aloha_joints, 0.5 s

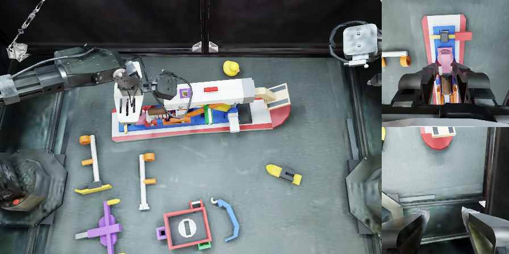R joints -58 -28 17 0 89 -56, 207 -332 286, 19 9 -98, 98 -2 19, 39. L joints 33 4 20 1 66 28, 194 180 107, 1 0 -100, 100 7 1, 23. Camera -127 -7 849, 35 5 -94, 3 -100 -4
[0.572, 0.065, 0.345, 0.012, 1.156, 0.487, 0.38, -1.005, -0.494, 0.291, 0.002, 1.551, -0.979, 0.64]

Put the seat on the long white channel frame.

[0.484, 0.019, 0.235, 0.030, 1.285, 0.362, 0.39, -1.005, -0.494, 0.291, 0.002, 1.551, -0.979, 0.64]
